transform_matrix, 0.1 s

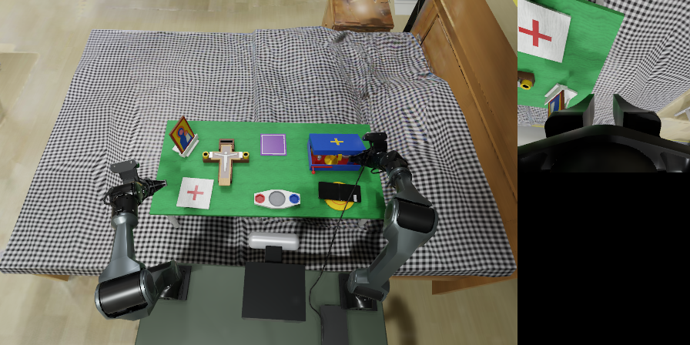R 465 -356 395, 60 6 -80, -7 100 2, 15. L 262 397 460, 49 18 -85, -34 94 0, 21. Camera -138 21 1347, 47 1 -88, 5 -100 2
right matrix: -0.795 -0.074 0.602 0.465 -0.046 0.997 0.061 -0.356 -0.604 0.021 -0.796 0.395; gripper: 0.015
left matrix: -0.801 -0.341 0.493 0.262 -0.288 0.940 0.182 0.397 -0.525 0.004 -0.851 0.460; gripper: 0.021

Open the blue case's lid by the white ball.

right matrix: -0.730 -0.056 0.681 0.500 -0.045 0.998 0.034 -0.359 -0.682 -0.006 -0.731 0.442; gripper: 0.010
left matrix: -0.801 -0.340 0.493 0.262 -0.287 0.940 0.182 0.397 -0.525 0.005 -0.851 0.460; gripper: 0.022
